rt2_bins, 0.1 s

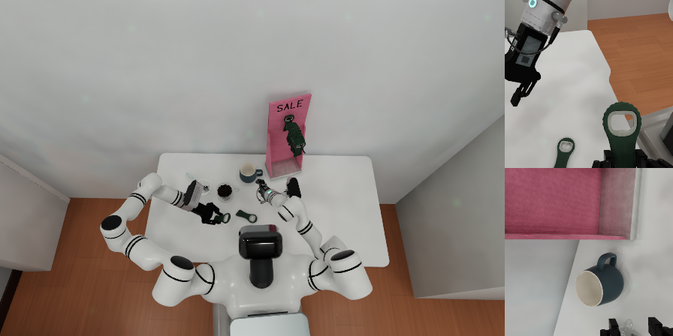R 423 -16 185, 60 29 -75, -71 -25 -66, 39. L 272 164 225, -18 -68 -71, -97 26 0, 29. Camera -107 21 1411, 46 0 -89, -3 -100 -1

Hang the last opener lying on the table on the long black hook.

0 119 142 119 138 157 105 92 128 128 129 127 127 126 255
